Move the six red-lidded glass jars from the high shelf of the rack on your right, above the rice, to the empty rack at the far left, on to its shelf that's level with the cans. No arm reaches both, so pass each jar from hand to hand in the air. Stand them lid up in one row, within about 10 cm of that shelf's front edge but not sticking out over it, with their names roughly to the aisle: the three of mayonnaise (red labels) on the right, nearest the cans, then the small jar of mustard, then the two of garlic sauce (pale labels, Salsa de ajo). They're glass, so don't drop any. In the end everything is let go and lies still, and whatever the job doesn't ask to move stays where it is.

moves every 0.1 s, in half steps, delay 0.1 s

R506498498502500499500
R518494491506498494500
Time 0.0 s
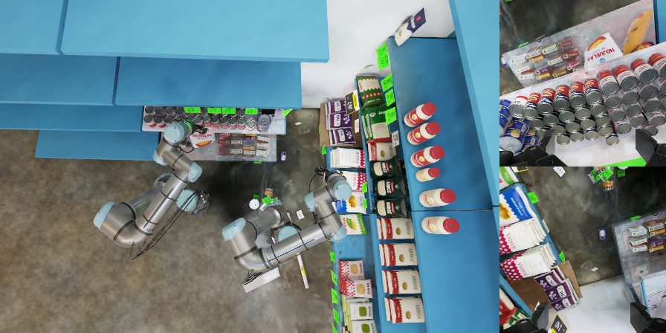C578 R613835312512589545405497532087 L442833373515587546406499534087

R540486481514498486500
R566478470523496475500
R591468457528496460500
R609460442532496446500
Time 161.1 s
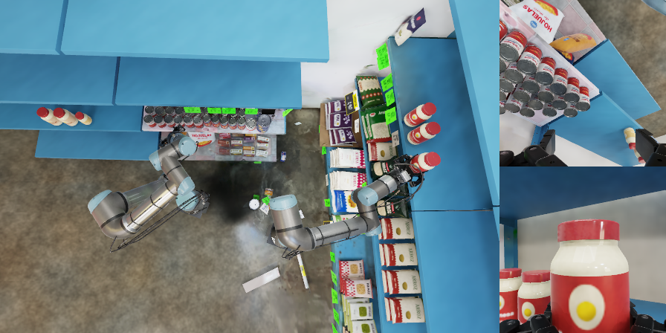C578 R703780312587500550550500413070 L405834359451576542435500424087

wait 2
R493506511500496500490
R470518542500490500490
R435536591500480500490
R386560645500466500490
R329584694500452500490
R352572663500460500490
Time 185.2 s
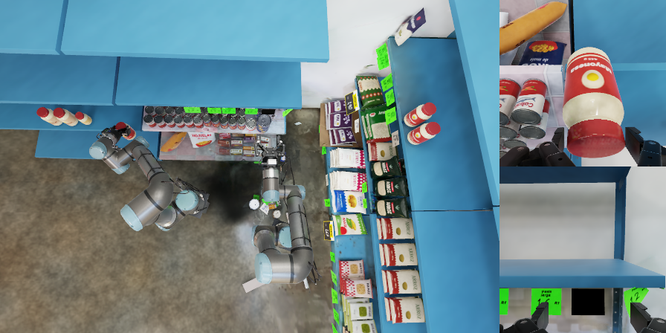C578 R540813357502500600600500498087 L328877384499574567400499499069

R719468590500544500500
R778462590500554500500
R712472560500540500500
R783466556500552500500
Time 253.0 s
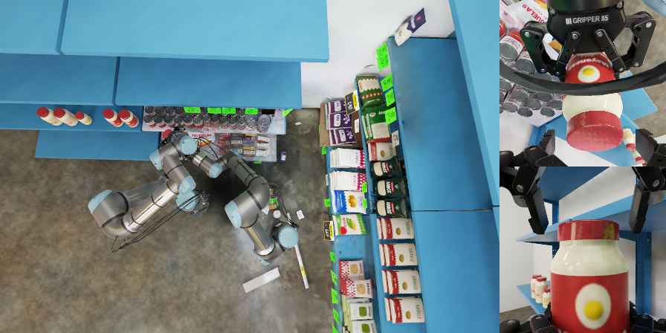C578 R404853360419500559559500581070 L405834359450576541436500423087

R497486503
R497486503
R496486501
R498488501
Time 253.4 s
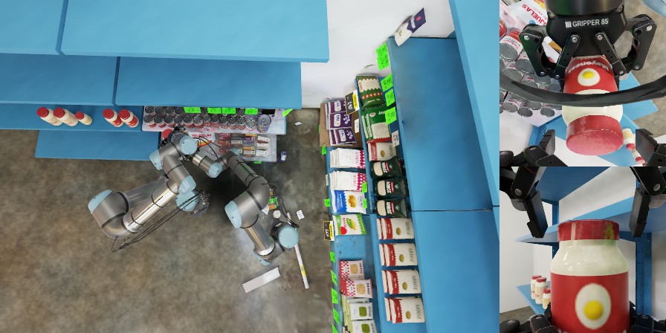C578 R404852360419500559559500581070 L405834359450576541436500423087

R498490501
R500492500
R500492500 L500500500500500500460
R500494500 L500500500500500500460
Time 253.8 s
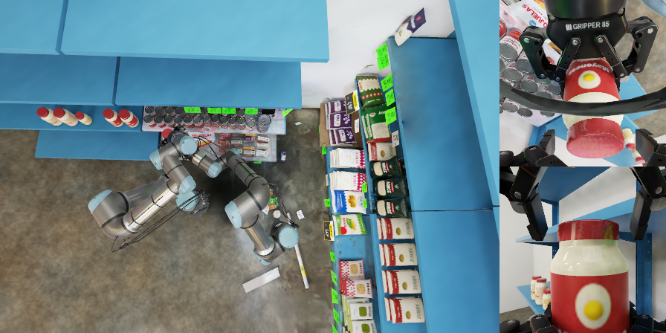C578 R403851360419500559559500581070 L405834359450576541436500423087

R500496500 L500500500500500500460
hold
L500500500500500500460
L500500500500500500460
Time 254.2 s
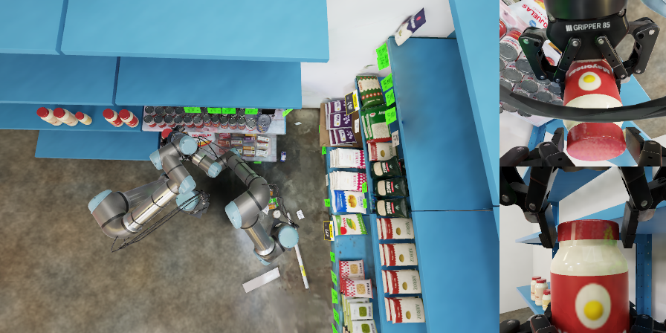C578 R403851360419500559559500581070 L405834359450576541436500423070

L500500500500500500460
L500500500500500500460
hold
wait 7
R500500500500500500518
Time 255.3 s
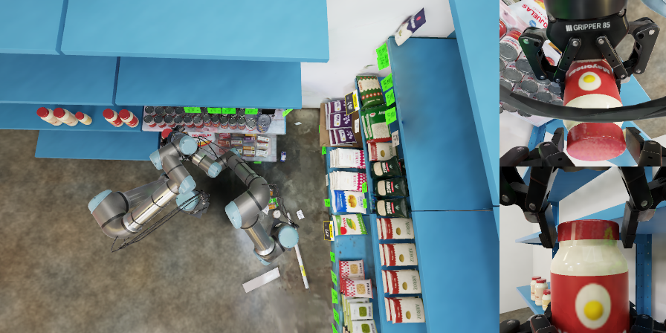C578 R403851360419500559559500581070 L405834359450576541436500423070

R500500500500500500518
R500500500500500500518
R500500500500500500518
R500500500500500500517
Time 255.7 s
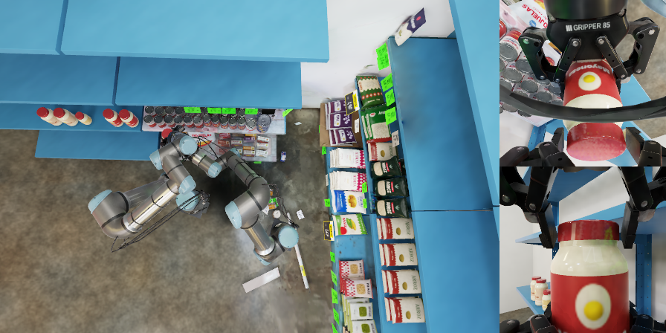C578 R403850360419500559559500581077 L405834359450577541436500423070

R500504500
R500504500
R500504500
hold
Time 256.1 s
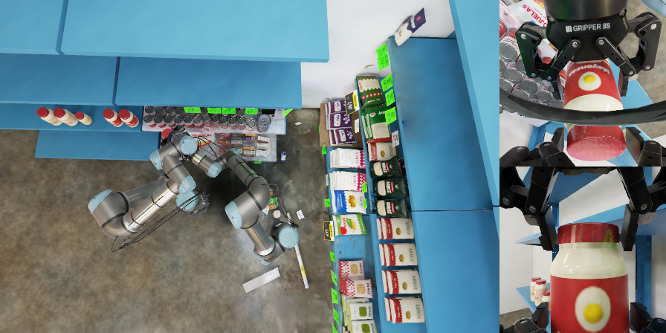C578 R403850360419500559559500581087 L405834359450577541436500423070

hold
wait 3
R507494495 L493494505
R514486491 L486488509
R521480486 L480480516
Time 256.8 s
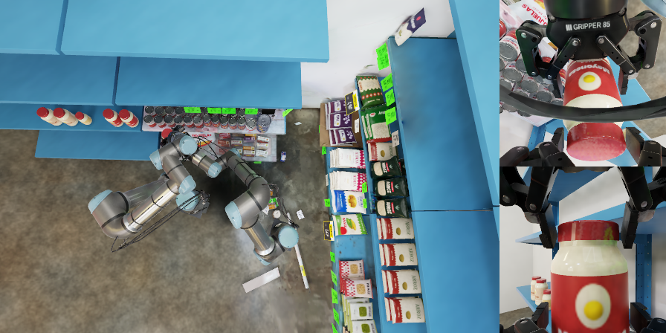C578 R404850360419500559559500581087 L404834359450576541436499423070

R526476482 L475476519
R529474481 L473472520
R529474479 L471472521
R522480484 L478478516
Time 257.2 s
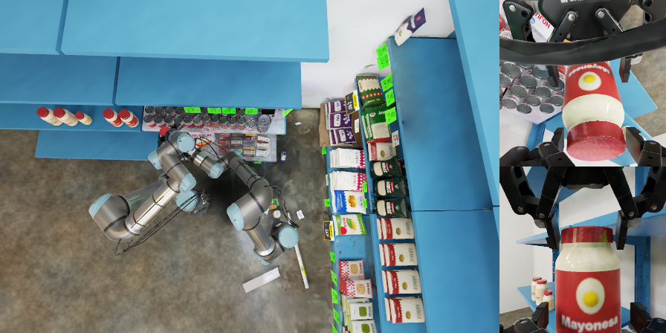C578 R407848358419500559559500581087 L402831361450576541436499423070

R515486488 L485484512
R509490495 L492490507
R506494498 L495494504
R502496499 L499496503
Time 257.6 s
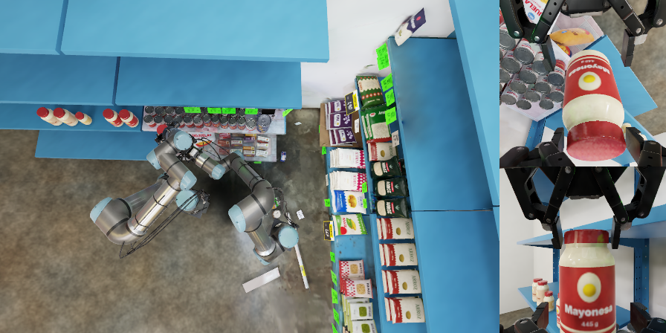C578 R409846357419500559559500581087 L400830363450576541436499423070

hold
hold
hold
hold
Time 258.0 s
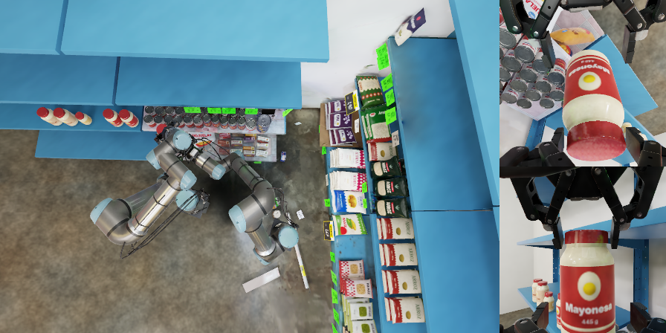C578 R409845356419500559559500581087 L399829363450576541436500423070

hold
hold
hold
hold
hold
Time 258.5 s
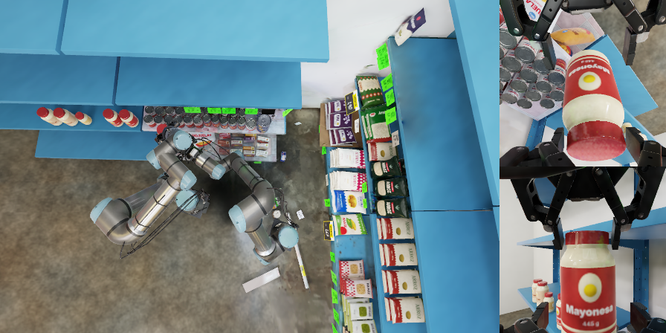C578 R409845357419500559559500581087 L400829363450576541436500423070

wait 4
L498504501
L492508503497498499490
L485514505494498496490
L475520507492496494490
L462528512488494491490
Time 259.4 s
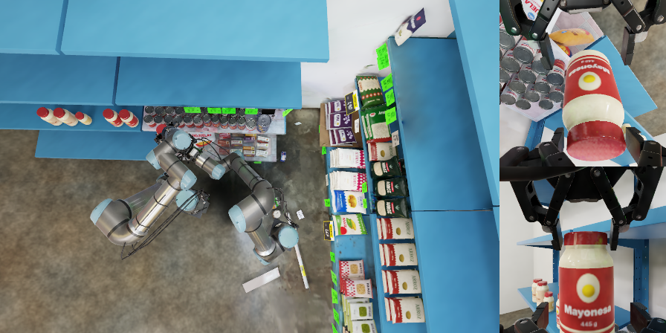C578 R409846357419500559559500581087 L398831363451577539437499423070

L447536517486492490490
L431542522487492488490
L414546526486492486490
L396548529488494485490
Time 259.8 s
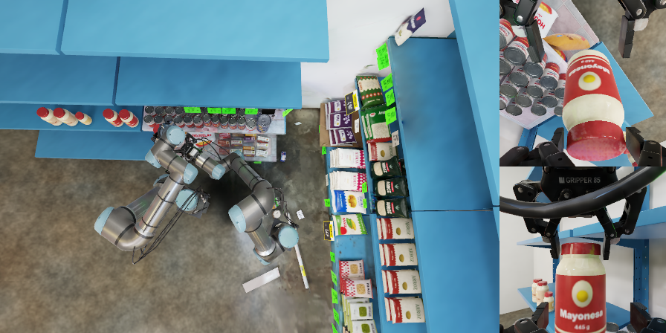C578 R409846357419500559559500581087 L392835365453582533439497421070

L376548527493496486490
L357546523495496487490
L338544517500498489490
L324540507504500494490
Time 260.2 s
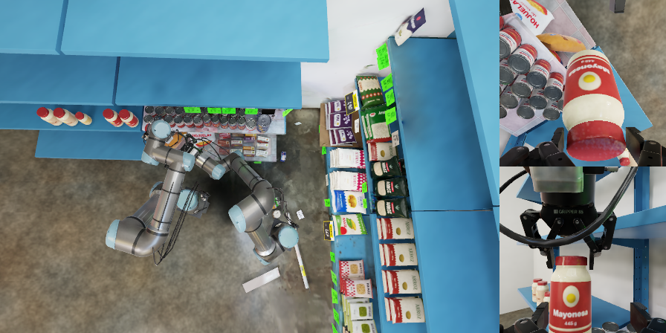C578 R409846357419500559559500581087 L377841368457586529441498419070

L313536494506502498490
L309532481509502501490
L310526468508502506490
L317522457510502509490
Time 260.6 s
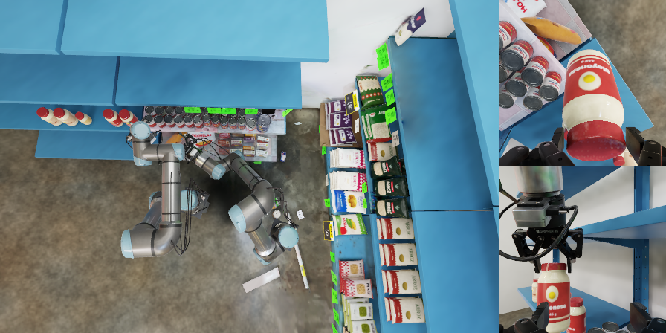C578 R409846357419500559559500581087 L358845368459586531440500420070

L331516450508502512490
L354512448507502513490
L381508451506502511490
L414504461505502509490
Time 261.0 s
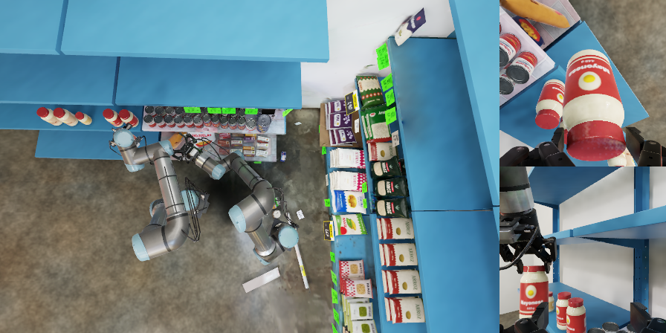C578 R409846357419500559559500581087 L337847362456583534440501420070

L444502475502502506490
L467502486
L483500493
L493500498
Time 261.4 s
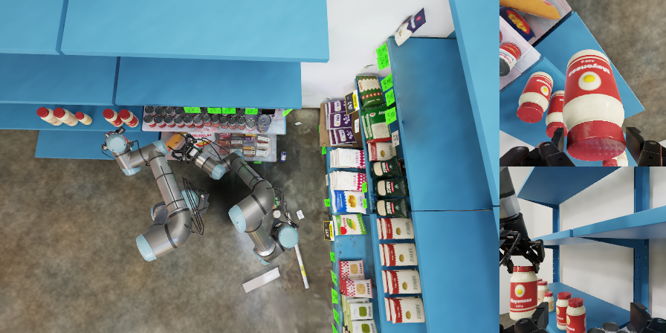C578 R409846357419500559559500581087 L329848359454581535439500421070

hold
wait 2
L497500503
L495502510499506498490
L488508521495512498490
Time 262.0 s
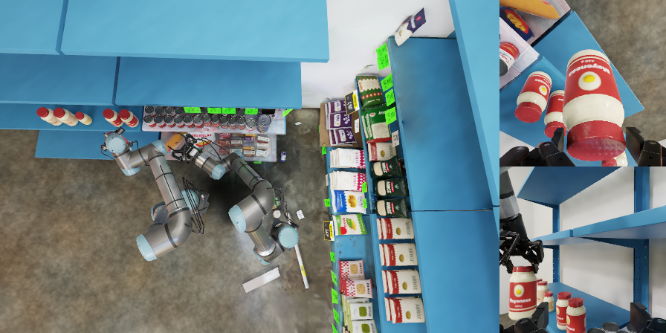C578 R409846357419500559559500581087 L328848359454581535439500421070

L480512535492522496490
L470520547489532493490
L459526559488540491490
L448534569488548489490
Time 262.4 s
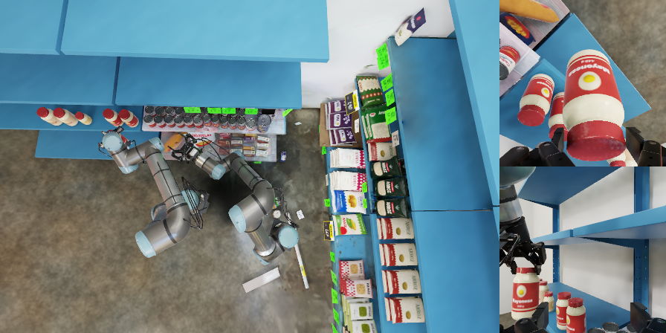C578 R409846357419500559559500581087 L326850363459583537431498427070

L436542576490554489490
L424550580492560490490
L412556580495566491490
L400562578499568492490
